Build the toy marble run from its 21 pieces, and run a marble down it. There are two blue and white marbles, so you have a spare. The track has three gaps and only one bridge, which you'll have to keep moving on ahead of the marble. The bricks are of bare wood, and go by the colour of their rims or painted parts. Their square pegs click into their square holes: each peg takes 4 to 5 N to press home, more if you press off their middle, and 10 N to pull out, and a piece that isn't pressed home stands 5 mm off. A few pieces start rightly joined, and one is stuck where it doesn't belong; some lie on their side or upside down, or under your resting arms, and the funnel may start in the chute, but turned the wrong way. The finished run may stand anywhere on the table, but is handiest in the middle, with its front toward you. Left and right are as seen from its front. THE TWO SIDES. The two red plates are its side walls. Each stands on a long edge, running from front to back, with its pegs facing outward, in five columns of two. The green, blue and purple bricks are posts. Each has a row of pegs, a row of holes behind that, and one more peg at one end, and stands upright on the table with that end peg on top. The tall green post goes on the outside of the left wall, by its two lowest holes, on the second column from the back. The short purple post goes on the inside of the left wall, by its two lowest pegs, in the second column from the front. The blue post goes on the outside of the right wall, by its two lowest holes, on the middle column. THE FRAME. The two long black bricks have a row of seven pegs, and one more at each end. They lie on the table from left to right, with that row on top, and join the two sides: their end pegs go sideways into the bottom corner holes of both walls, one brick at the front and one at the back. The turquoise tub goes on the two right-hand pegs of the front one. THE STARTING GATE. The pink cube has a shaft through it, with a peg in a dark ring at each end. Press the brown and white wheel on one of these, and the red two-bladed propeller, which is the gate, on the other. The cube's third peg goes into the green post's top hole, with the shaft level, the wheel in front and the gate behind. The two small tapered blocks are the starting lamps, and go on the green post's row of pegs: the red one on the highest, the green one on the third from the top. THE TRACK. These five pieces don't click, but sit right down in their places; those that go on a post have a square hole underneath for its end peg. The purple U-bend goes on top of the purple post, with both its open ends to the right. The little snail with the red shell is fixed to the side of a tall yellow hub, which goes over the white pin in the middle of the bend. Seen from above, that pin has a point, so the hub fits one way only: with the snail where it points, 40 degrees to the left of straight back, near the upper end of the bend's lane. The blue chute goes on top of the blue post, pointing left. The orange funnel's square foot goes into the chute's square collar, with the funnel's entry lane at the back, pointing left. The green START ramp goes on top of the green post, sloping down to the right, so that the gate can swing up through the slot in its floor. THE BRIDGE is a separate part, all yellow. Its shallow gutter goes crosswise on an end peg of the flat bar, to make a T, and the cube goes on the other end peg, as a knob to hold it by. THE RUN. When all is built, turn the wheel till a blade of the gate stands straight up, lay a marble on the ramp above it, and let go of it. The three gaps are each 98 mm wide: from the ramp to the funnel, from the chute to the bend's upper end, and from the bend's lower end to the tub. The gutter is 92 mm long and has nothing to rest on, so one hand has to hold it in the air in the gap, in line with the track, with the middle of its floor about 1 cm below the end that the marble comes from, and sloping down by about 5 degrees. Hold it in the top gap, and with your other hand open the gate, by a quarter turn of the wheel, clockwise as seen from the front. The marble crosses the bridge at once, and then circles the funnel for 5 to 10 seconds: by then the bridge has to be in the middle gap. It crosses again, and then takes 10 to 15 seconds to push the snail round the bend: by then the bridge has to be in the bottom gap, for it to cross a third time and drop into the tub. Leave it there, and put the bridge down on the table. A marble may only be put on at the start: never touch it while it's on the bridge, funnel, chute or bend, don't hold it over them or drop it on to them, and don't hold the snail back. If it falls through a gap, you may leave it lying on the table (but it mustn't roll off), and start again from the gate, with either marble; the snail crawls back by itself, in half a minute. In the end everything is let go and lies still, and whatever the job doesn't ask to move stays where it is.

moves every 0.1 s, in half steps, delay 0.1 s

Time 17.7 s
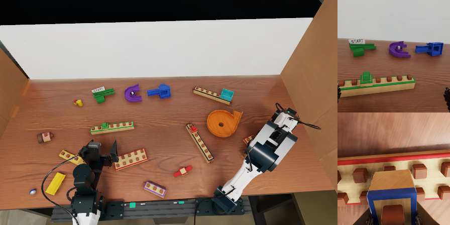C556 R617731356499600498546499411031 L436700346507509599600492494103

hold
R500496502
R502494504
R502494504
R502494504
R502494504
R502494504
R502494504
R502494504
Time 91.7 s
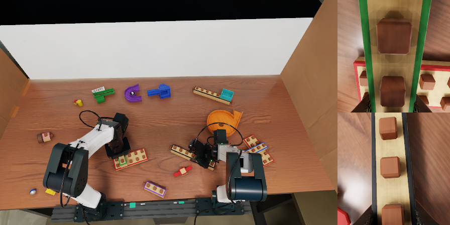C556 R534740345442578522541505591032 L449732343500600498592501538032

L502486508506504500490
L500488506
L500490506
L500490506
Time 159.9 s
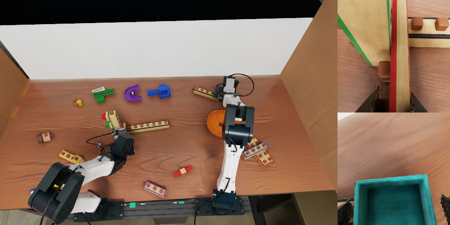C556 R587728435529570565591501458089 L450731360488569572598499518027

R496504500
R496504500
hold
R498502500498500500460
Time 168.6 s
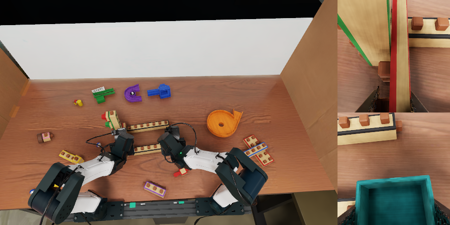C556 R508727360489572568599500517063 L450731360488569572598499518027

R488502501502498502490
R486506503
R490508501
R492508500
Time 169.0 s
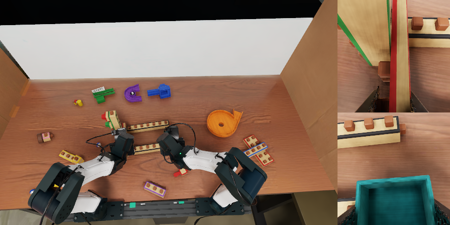C556 R506727361487571569599501517063 L450731360488569572598499518027

R494502502
R494500502
R496500504
R496500504
R496500504
R496500504
R496500504
R496500502
R496500502
R496500502
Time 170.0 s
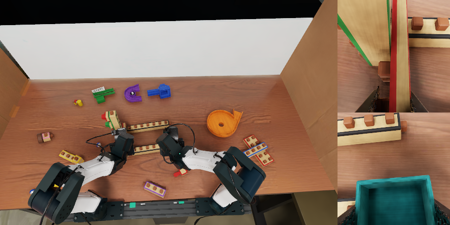C556 R506728360487571569599501517063 L450731360488569572598499518027

R496500502
R494498502
R490498501502498496490
R492498502
R492498504
R494498504
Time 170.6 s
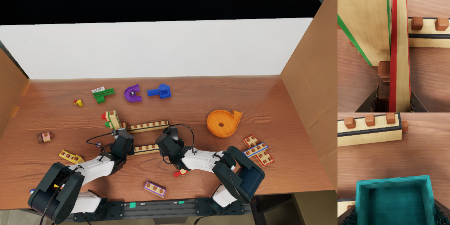C556 R505728360488571569599501517063 L450731360488569572598499518027

R494498504
R496498502
R496498502
R498498502
R498498502
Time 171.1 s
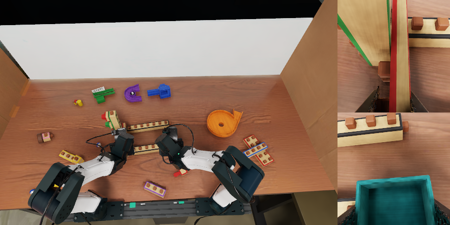C556 R505728360488571570599501517063 L450731360488569572598499518027

hold
R498498502
R498498502
hold
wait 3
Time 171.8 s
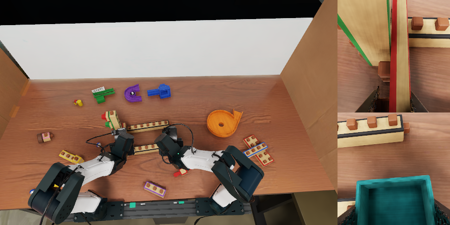C556 R505728361488570570599500517063 L450731360488569572598499518027

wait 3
R502502496498500500490
R502504494498502502490
R502504494
R504504494
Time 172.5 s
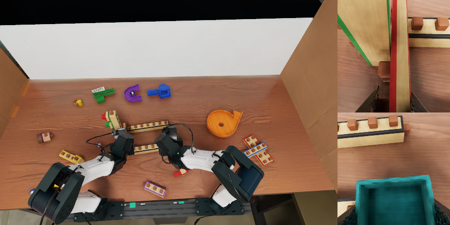C556 R505727361488570570598500517063 L450731360488569572598499518027

R504504494
R504504494
R504504494
R504504494
R502504494
R502504496
R502504496
R502504496
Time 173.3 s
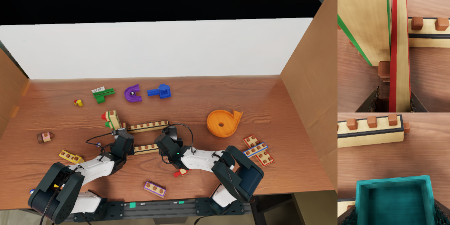C556 R505727361488571570599500517063 L450731360488569572598499518027

R502504496
R502504496
R502504496
R502504496
R502504496500498502490
R502502498
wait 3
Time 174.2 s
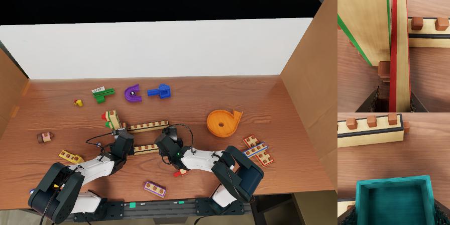C556 R505728360488570570599501517063 L450731360488569572598499518027

hold
R504500498
R504500500
hold
hold
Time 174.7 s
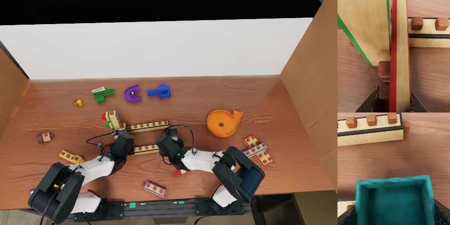C556 R505728360487570570599501517063 L450731360488569572598499518027

hold
hold
R496500500
R490500499
R486498497
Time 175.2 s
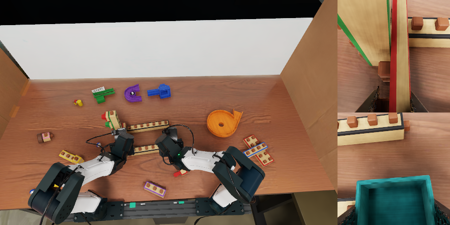C556 R505728360487570570598501518063 L450731360488569572598499518027

R482498499
R484498501
R486498501
R486498501
R486498501
R486498501
R486498501
R486498501
R488498501
R492498502
R496498502
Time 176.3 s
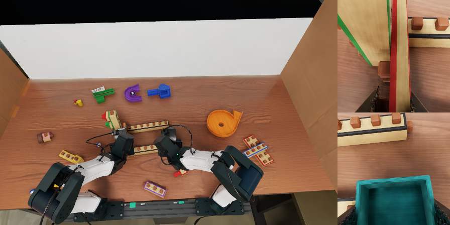C556 R504728360487571570598501517063 L450731360488569572598499517027

R496498502
R496498502
R496498502
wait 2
R480494499500498506490 L508496502502502496490
R462488496499494510490 L516492507504504492490
R446482497501490518490 L525486513507506486490
R432476496501488526490 L537482518509508480490
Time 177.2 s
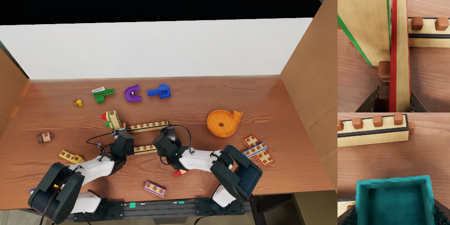C556 R502728360487570570598500518063 L450731360488569572598499517027

R416470495500484534490 L551476523511512475490
R398462494500480542490 L565470528514514469490
R402462492498480542490 L565470526514514469490
R406462489496480540490 L567472520512516469490
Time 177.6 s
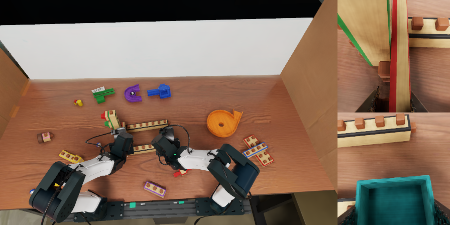C556 R501728361487569571598501518063 L449731361487568572598500518027

R437472486494486530490 L553480511505514476490
R465482486493492518490 L536488502503510484490
R485488487493496510490 L524492497501506490490
R503494488494500502490 L513498491496504496490
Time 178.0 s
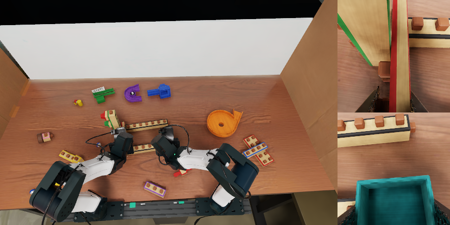C556 R501728361487569571598501518063 L449731362486567573598500519027

R507496488496500500490 L511498491
R508496492498500500490 L506498494498502500490
R506498494 L506498496
R506498494 L506498496
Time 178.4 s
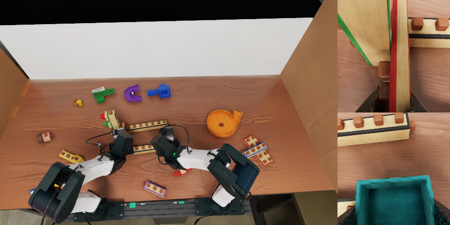C556 R501728360487570570599500517063 L449731361487568572598499519027

R506498494 L508498496
R506498494 L506498496
R506498494 L506496498
R506498494 L506498498
R506498496 L506498498
R504500496 L504498498
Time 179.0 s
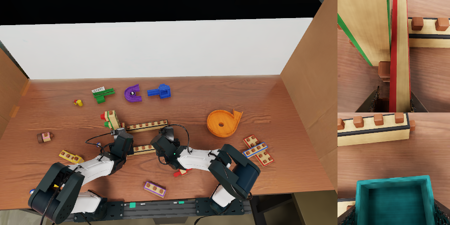C556 R501728360487571570598500517063 L449731360487569571598499519027

R504500496 L504498498
R504500496 L504498498
R504500496 L504498500
R504500496 L506498498
R504500498 L504498500
R504500498
hold
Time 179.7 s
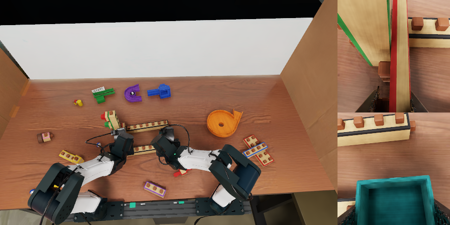C556 R501727360487571570598500518063 L449731360487569571598499519027

hold
hold
R500500500500500500528
R498500500500500500528
R500494494500500500522
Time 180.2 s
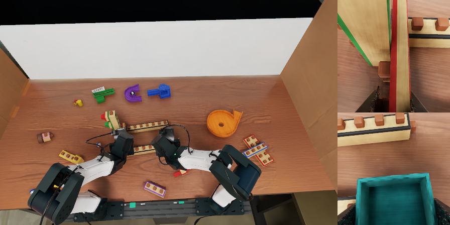C556 R501727359487571569598501518078 L449731360487569571598499518027

R503488486
R505480480
R505474478
R519462475504510500500
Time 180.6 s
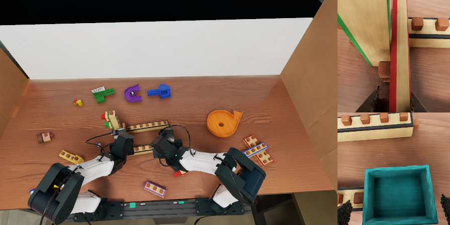C556 R501725356485572568598500521089 L449731360487569571598499518027

R534452472504518500500
R556454497508530502500
R569460522512540505500
R574472534512542505500
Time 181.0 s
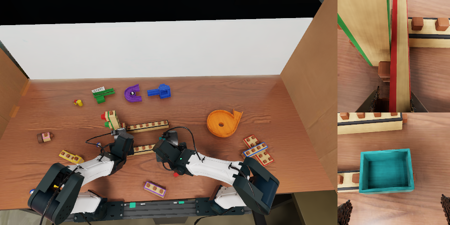C556 R507719350489573567598499518089 L449731360487569571598499518027

R588486539512546501468
R596494538510548499468
R598502534508546494486
R600502532508548494500
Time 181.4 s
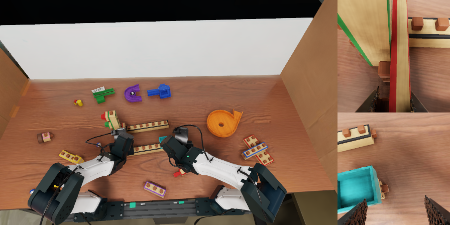C556 R518716354500571571600501500058 L449731360487569571598499518027

R603500528508548494500
R599500522508546494500
R599500516510546495500
R603502512508546494500
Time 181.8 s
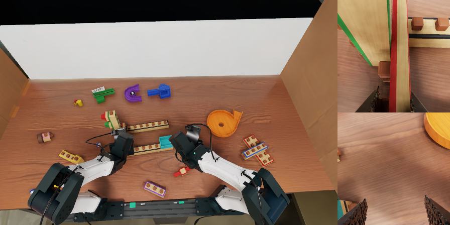C556 R531716357515569571598500480058 L449731360487569571598499518027

R600502510508544494500
R600504504508546492500
R602508498508546492500
R596508496508544492500
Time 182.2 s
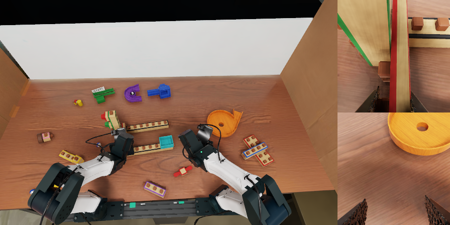C556 R545717358528567568592500462058 L449731360487569571598499518027

R597508490508546492500
R599508486508548492500
R593510483508544492500
R593510477509544490500
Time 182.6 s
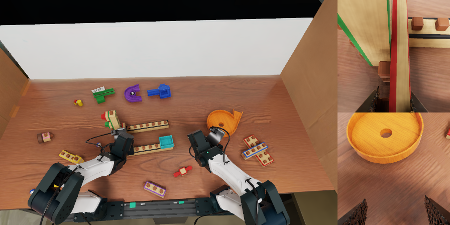C556 R558719356542566562583499444058 L449731360487569571598500518027

R596510473509546490500
R588508473509544490500
R586508467509546490500
R584508463511546491500
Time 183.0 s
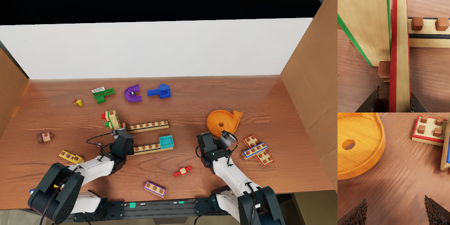C556 R570722352555564554571499430058 L449731360487569571598500518027

R580506465511544491500
R572504466509538490500
R562504470507534490500
R554504473505528490500
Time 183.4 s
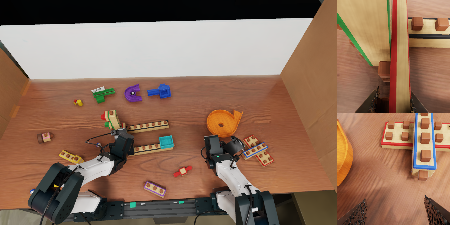C556 R580724347564562546558500418058 L449731360487569571598500518027

R547504477505526490500
R539502480503522490500
R535502486501518490500
R533504492500514492500
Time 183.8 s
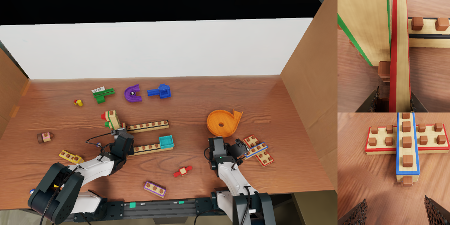C556 R585725344568560542551501414058 L449731360487569571598500518027

R535508492498514492500
R533512490496510492500
R531514490494508492500
R525514489490508493500
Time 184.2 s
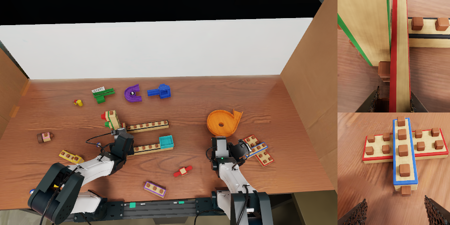C556 R588725345571558541548505412058 L449731360487569571598500518027

R519512491490506495500
R514508493494506496500
R512504495496506496500
R512506493496506496500
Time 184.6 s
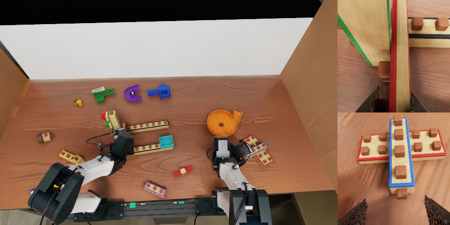C556 R589726345571558540548502412058 L449731360487569571598500518027

R513506491496506496500
R513506491494506496500
R513506491496508496500
R512504493496508496500
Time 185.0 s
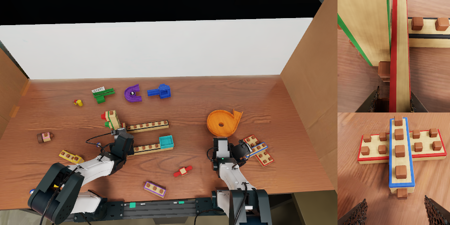C556 R589726345571558540548502412058 L449731360487569571598500518027

R513504491496508496500
R512504493496508496500
R512504493496508496500
R512504493496508496500
R512502493498508496500
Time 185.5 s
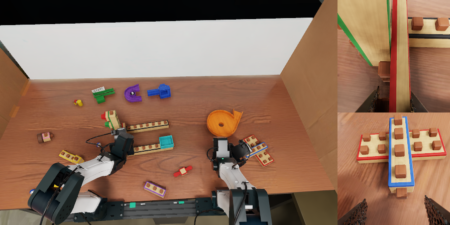C556 R589727345571558540548501412058 L449731360487569571598500518027

R512502493498508496500
R512500495498506496500
R512498495498506496500
R512498495498506496500
R510498495500506496500
R516504497500506496500
R522508499500506496500
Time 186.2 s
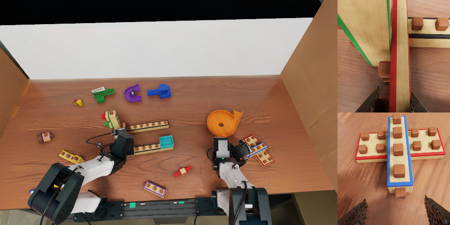C556 R590727345571558539547502412058 L449731360487569571598500518027

R532520502496506498500
R538530502492504498500
R542538506490502499500
R544544507488502499500
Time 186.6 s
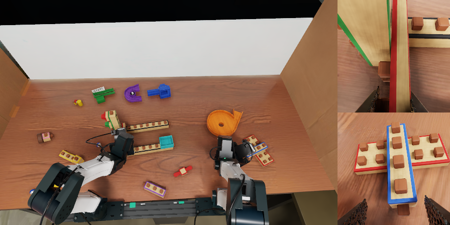C556 R595728347573555539544505410058 L449731360487569571598500518027

R536542504486500499500
R528540500486498501500
R522530497490498501500
R518524497492500502500
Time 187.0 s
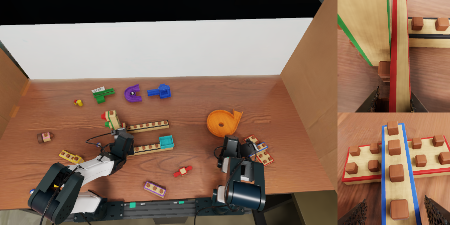C556 R600733349574556538543503410058 L449731360487569571598500518027

R512520497492500500500
R508516494494500500500
R506510494
R506508492
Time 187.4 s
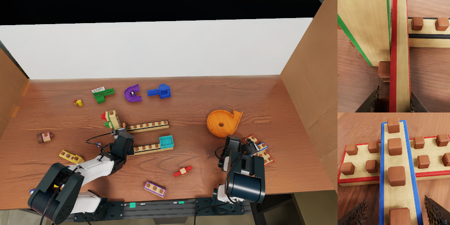C556 R602735350573557538545502411058 L449731360487569571598500518027

R506508492
R506508492
R506508492
R506508492
R507508490
R507508490
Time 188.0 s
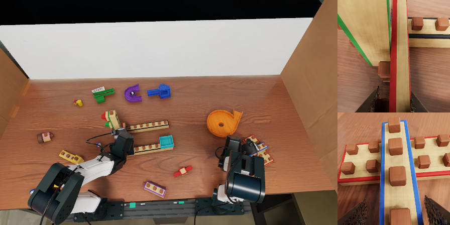C556 R602735350573557538545502411058 L449731360487569571598500518027

R504506492
R504506494
R504506494
R504506494
R504506494
R504506494
R502504496
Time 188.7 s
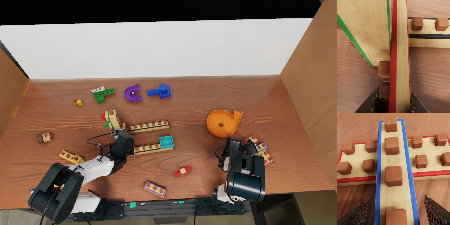C556 R602736349573557537544501410058 L449731360487569571598499518027

hold
hold
R502500498498502500460
R502500498498502500460
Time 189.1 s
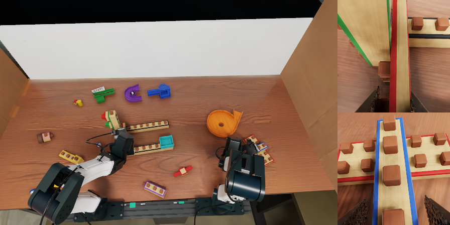C556 R602736349573557537544501410047 L449731360487569571598499518027

R502500500500502500464
R502500500500502500470
R502500500500502500470
R502500500500502500470
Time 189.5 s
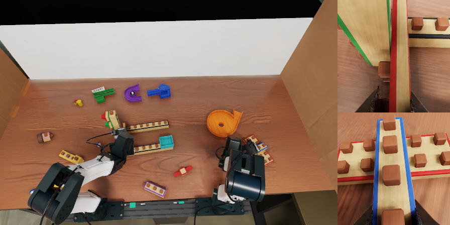C556 R602736349573557536544501410031 L449731360487569571598499518027

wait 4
R502490500
R502480500
R502464502
R504452506
R499434522506498502490
